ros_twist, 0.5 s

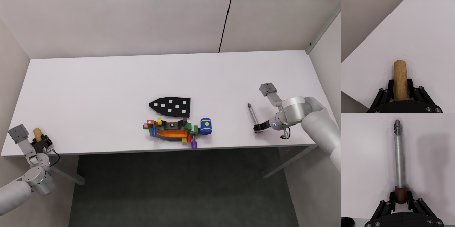R 524 -355 15, 22 5 -97, 19 -98 0, 21. L 488 521 18, 74 46 -50, 53 -85 0, 25. Camera 147 -7 867, 47 1 -88, 0 -100 -1

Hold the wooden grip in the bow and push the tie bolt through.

right_twist: {linear: {x: -0.002, y: -0.001, z: 0.057}, angular: {x: 0.00, y: 0.00, z: 0.00}}
right_gripper: {position: 0.000}
left_twist: {linear: {x: -0.001, y: 0.001, z: 0.057}, angular: {x: 0.00, y: 0.00, z: 0.00}}
left_gripper: {position: 0.000}
